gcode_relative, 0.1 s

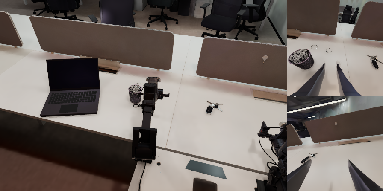R 247 -283 160, 100 8 -2, 7 -98 -18, 88. L 319 335 187, 93 0 -37, 5 -99 11, 27. Camera -523 171 939, 71 20 -68, 27 -96 0

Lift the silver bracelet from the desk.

T2 G91 G1 X11.5 Y7.7 Z0.5 A0.3 B2.0 C0.6 S25.7
